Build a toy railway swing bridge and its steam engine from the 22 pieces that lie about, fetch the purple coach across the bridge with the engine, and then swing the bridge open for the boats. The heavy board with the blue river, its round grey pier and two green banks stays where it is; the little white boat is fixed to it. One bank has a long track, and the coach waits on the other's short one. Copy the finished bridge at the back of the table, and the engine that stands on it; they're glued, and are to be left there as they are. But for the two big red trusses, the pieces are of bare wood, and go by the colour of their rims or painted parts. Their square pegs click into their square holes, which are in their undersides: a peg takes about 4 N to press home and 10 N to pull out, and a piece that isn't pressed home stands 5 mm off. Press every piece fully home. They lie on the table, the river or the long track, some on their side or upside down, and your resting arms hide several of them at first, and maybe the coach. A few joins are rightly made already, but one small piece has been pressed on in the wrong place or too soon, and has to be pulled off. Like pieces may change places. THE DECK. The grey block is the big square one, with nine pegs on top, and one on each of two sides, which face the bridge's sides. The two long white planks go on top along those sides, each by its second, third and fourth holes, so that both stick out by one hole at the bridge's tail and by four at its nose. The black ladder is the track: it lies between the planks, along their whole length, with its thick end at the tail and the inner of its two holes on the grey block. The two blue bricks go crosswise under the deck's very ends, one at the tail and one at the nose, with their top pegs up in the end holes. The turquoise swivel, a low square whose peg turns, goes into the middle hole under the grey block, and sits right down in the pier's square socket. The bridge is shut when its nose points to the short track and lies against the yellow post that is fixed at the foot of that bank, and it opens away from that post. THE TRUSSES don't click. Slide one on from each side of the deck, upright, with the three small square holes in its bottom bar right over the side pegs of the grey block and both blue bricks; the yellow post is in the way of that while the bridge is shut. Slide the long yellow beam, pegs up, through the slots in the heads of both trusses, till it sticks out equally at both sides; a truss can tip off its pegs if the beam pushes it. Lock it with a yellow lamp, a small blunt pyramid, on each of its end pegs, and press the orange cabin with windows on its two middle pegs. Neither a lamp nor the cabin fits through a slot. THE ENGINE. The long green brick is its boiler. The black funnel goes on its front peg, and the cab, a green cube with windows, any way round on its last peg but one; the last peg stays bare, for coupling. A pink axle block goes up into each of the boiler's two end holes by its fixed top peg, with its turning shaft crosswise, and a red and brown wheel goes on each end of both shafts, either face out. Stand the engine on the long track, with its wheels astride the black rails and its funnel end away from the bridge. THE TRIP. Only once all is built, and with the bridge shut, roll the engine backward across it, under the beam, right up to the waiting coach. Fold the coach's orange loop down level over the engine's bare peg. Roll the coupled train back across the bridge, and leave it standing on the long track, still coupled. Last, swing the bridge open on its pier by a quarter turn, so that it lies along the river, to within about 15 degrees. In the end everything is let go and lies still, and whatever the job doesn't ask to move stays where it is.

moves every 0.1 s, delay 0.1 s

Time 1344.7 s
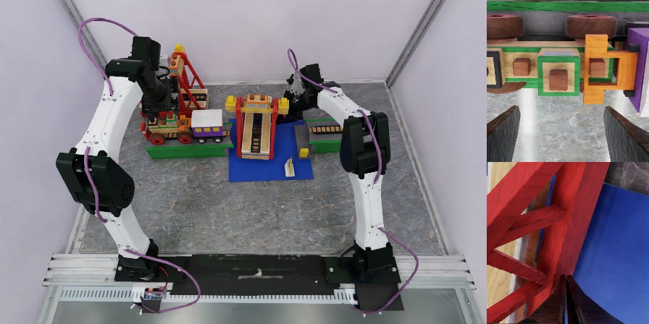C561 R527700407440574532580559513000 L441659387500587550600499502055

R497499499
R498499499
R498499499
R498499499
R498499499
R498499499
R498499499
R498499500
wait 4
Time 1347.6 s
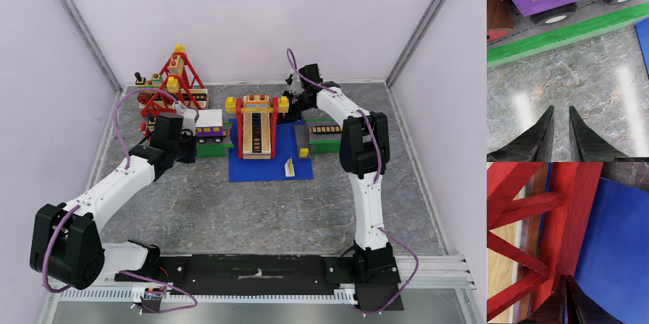C561 R526700406439573531579560513000 L461683366524568569596496471004

L535506506520513493500
L538503509522513492500
L535504508520512492500
L536508506518513493500
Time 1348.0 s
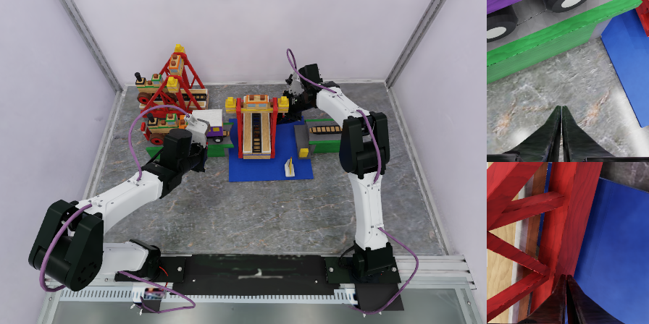C561 R526700406440573531579560513000 L470689365535557575591497459000

L533505507518512493500
L532503507518511493500
L529501505516510493500
L522494506513507494500
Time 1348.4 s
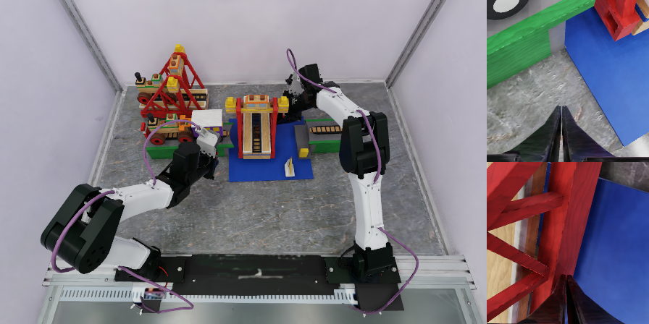C561 R526700406440574531579559513000 L478695364544548576587498450000

L519491508512506494500
L517491508510505495500
L515497506508505496500
L514501503506505498500
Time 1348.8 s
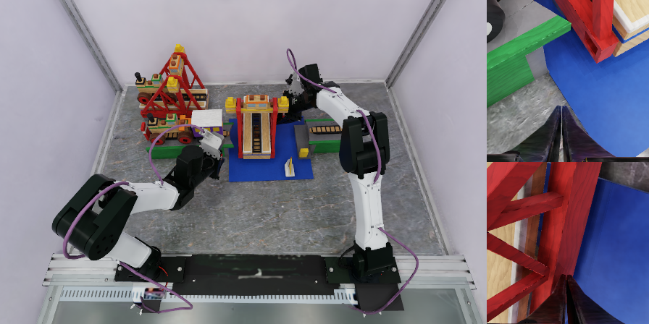C561 R526700406440574531579559513000 L482695366549540578585499447000

L513500503506504498500
L513500503506504498500
L513500503506504498500
L510499503505504498500
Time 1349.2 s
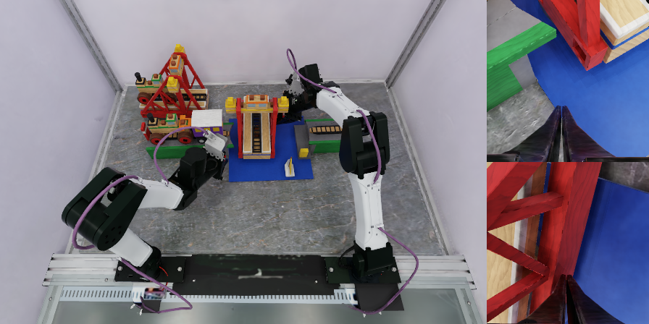C561 R526700406440574531579559513000 L485697367551537577584499445000

L508496503505503498500
L506494502505503498500
L505494502504502498500
L505496501503502499500
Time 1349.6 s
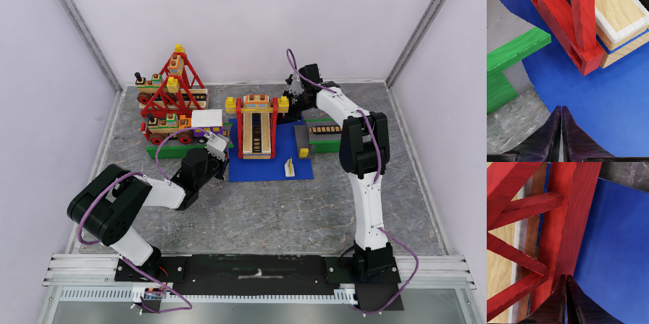C561 R526700406440574531579559513000 L486697368552535578583499444000

L504498500503502499500
L504499500502502500500
L503499499
hold
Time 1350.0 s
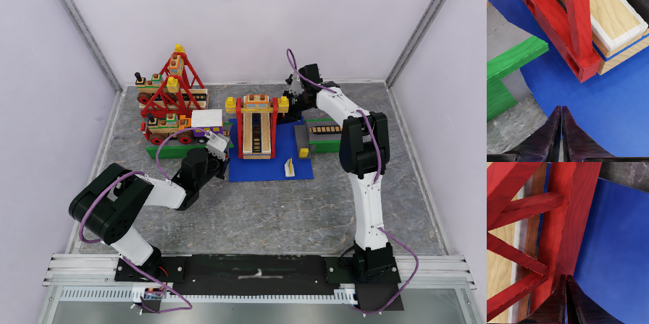C561 R526700406440574531579559513000 L487696368553533578583500444000

hold
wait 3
L503500504
L507500510
L510501514500500499500
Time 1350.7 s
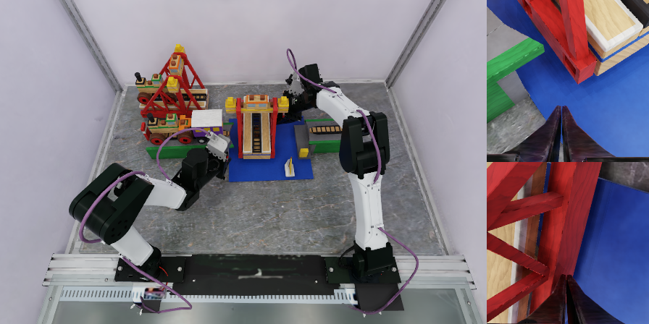C561 R526700406440574531579559513000 L488697368554533577582500443000

L512500517
L512497517
L510493514502500498500
L511492513503500498500
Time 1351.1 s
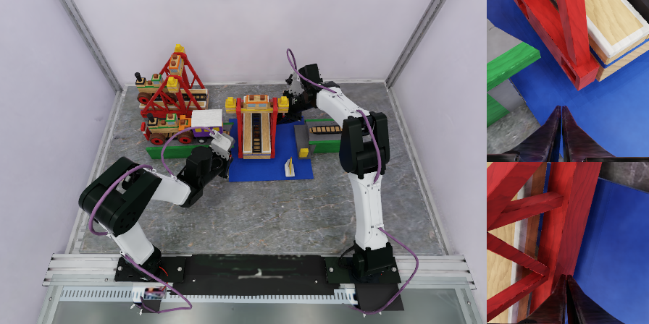C561 R526700406440574531579559513000 L489700370554535577582500443000

L511493512503499498500
L511495511503499498500
L510494510502499498500
L509492511502498498500
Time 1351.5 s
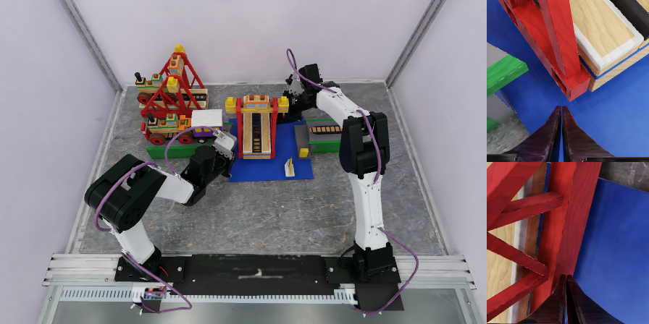C561 R526700406440574531579559513000 L492701371555535576581500441000

L507490511503497497500
L505491511502497498500
L503493510502497498500
L501493510502497498500
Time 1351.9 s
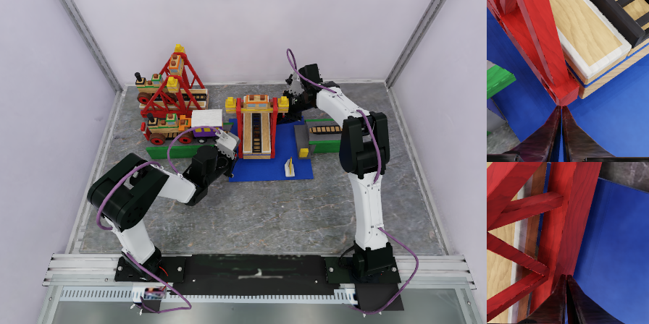C561 R526700406440574531579559513000 L494700371556534575580500440000

L501493510502497498500
L501493510501497498500
L501493509501497498500
L501493508501497498500
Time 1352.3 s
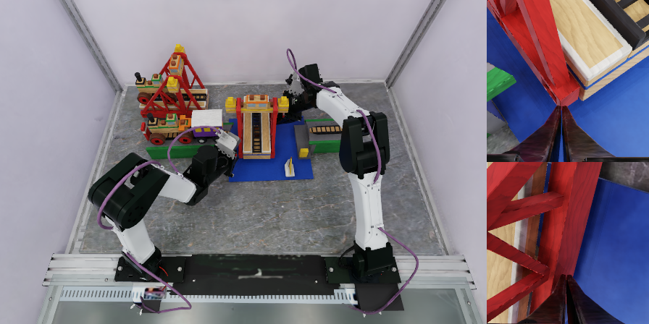C561 R526700406440574531579559513000 L494700371556534575580500440000

L501493508502498499500
L500493508502498499500
R502500500 L500496505501498499500
R504500500 L500499502500499500500
R507498500 L499499499
R508495499 L496500497500500500500
R512490499 L493499495
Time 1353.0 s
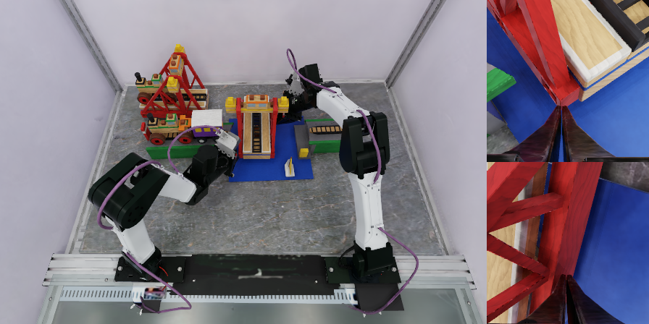C561 R527700406440574531579559513000 L494700372556534575580500441000

R515484499500500500500 L490499493
R517477506502504501500 L488495488
R518468514505508503500 L485492483
R517460522507513504500 L483483478
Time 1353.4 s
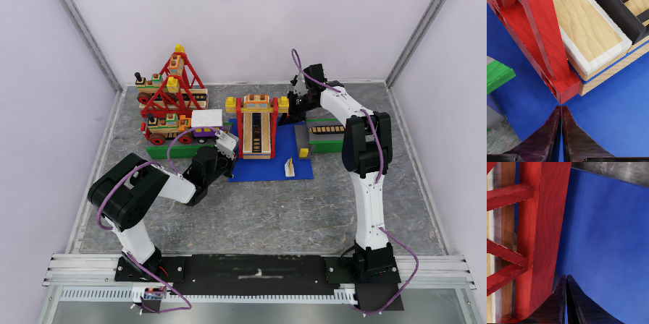C561 R531700406441575530580559508000 L493700370556534575580500441000

R516456527508516505500 L483479473
R510456532509519506534 L482480469498500502528
R504459533509520506534 L482485465496500503528
R499460535509521506540 L481490463494500504540
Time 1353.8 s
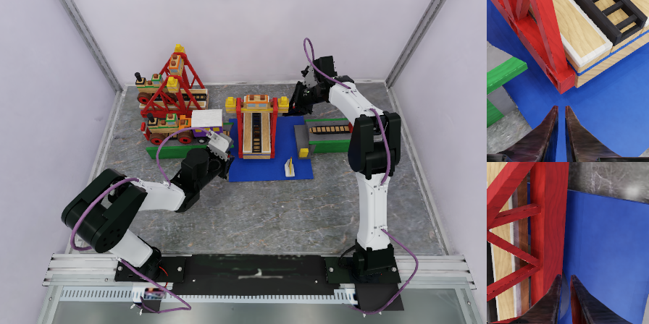C561 R535692412444572541578562499019 L490689365557528577580500441015

R496458535510521506540 L480496461493500505540
R497463529509516504540 L483507469492499505540
R497466522509510503533 L486517478492499505537
R495468516509505502514 L489526486491499506520
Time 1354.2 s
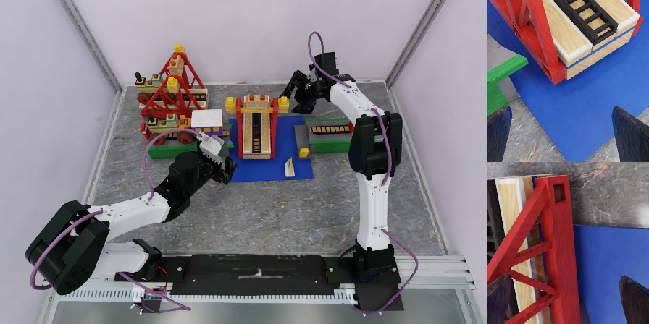C561 R536688419450570552575564486076 L487679358558525578580500440071

R495472512508502501507 L490529488491499506511
R495474510508501501500 L491525489492499505500
R494474509508501501500 L492522490493499504500
R495479507507500501500 L494518491494500503500
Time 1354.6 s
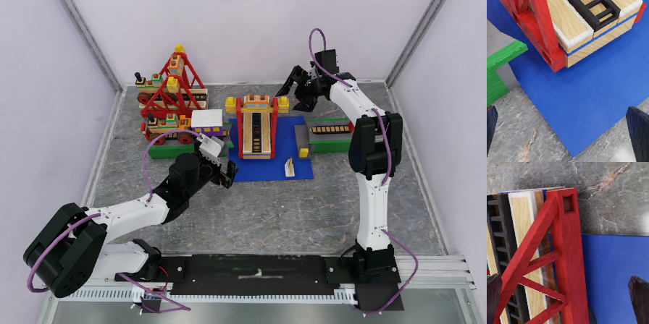C561 R536686421451568555574565485086 L486683357557530577580500441085

R496484505505500501500 L496510495497500502500
R499490504504500500500 L499502498
R501498502
R501503500 L501497500
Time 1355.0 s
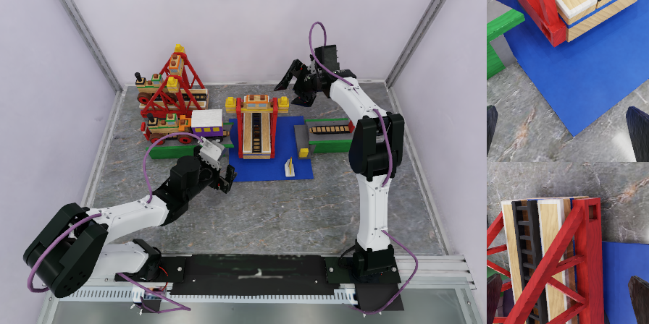C561 R535680423451564559573567489086 L485687355555535575581500441085

R501505499 L501497500
R501505498 L501497500
R501505498 L501497501
R501505498 L500497501
R501505498 L500497501
R501505498 L500497501
R501505498 L500497501
R501505498 L501498501
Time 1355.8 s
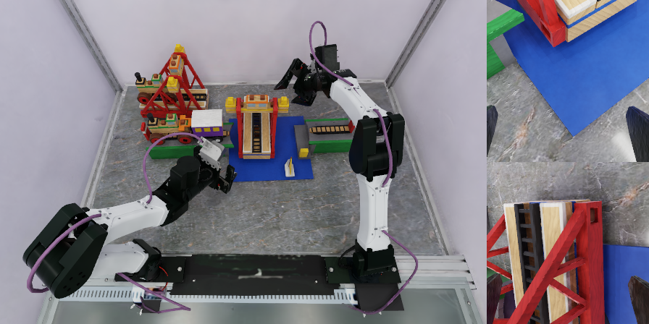C561 R535680423451563560573567489086 L485687355555535575581500441085

R501504498
R501503499
hold
hold
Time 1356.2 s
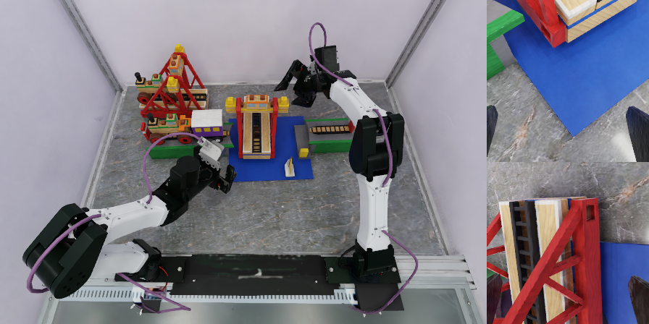C561 R535681422451564559574567488086 L485687355555535575581500441085

hold
hold
hold
hold
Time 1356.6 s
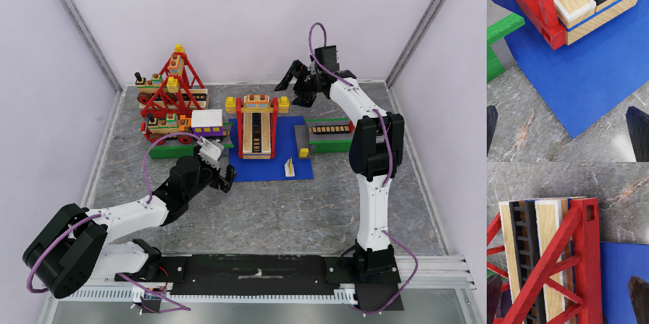C561 R535681422451564559574567488086 L485686355556534576581500441085

hold
R496491503505496495500
R492481507511492491500
R488473510516489486500
R483467512519486484500
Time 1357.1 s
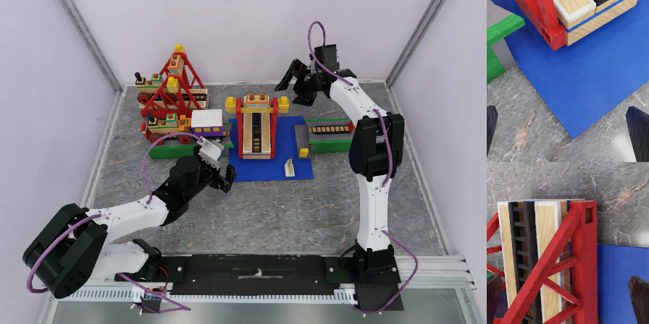C561 R535679423452563560577564494086 L485686355556534576581500441085

R481472510519485483500
R483480509517486482500
R484492508515486481500
R483499508515487480500
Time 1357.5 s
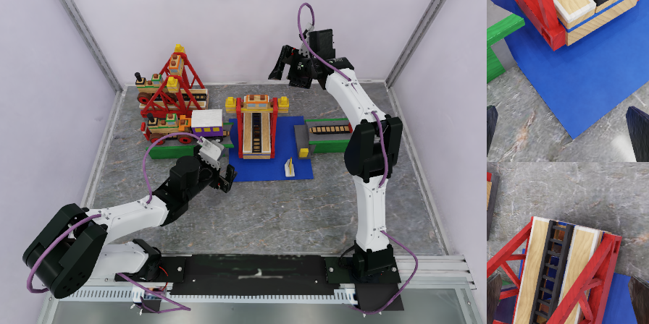C561 R529664427451555568584551519086 L485686355556534576581500441085

R479507507514487480500
R476515506514487480500
R473515506514487480500
R471513508516487480500
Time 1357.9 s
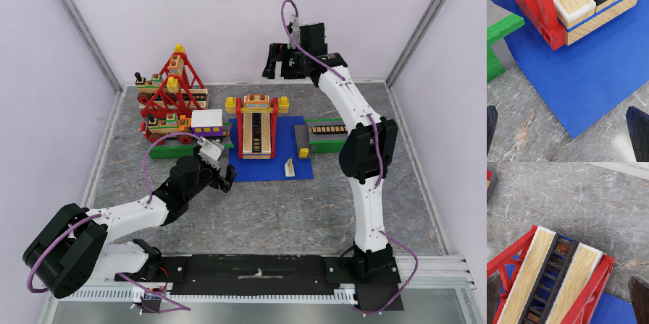C561 R523659427451552570587532537086 L485686355556534576581500441085

R471509510518487481500
R470507511519487481500
R478507511515491486500
R480508512514492487500
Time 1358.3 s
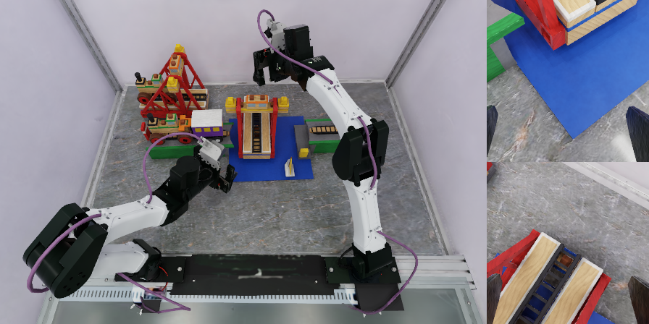C561 R515658426450549571584510553086 L485686355556534576581500441085

R482509512513492489500
R482510512512493489500
R484512510509494492500
R484514509507495493500
